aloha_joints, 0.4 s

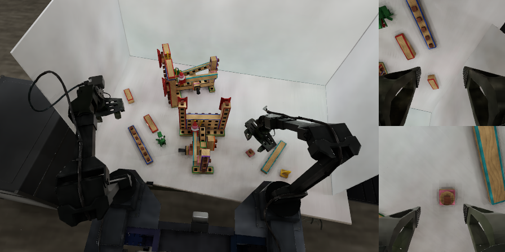R joints 10 2 49 0 37 65, 259 -235 79, 2 -1 -100, -81 -59 -1, 61. L joints 18 -29 39 -1 69 1, 234 362 264, 20 6 -98, -28 96 0, 55. Camera -197 31 996, 50 3 -87, 7 -100 1
[0.312, -0.511, 0.680, -0.025, 1.196, 0.023, 0.82, 0.182, 0.035, 0.849, -0.006, 0.650, 1.129, 0.89]

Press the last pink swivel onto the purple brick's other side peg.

[0.312, -0.511, 0.680, -0.025, 1.196, 0.023, 0.81, 0.187, 0.079, 0.850, -0.011, 0.576, 1.121, 0.91]
